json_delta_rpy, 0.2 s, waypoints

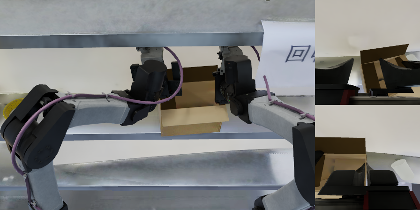R 386 -187 126, 85 10 -52, 11 -99 -1, 4. L 410 -12 147, 93 -22 -31, -16 -97 20, 87. Camera -261 -12 850, 63 2 -77, 0 -100 -2

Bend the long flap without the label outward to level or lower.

{"right": {"position": {"x": -0.9, "y": -1.5, "z": -1.0}, "rotation": {"roll": -0.5, "pitch": 0.0, "yaw": -0.6}, "grip": 0.00}, "left": {"position": {"x": 15.0, "y": 18.9, "z": -16.7}, "rotation": {"roll": 3.9, "pitch": 2.3, "yaw": 11.5}}}
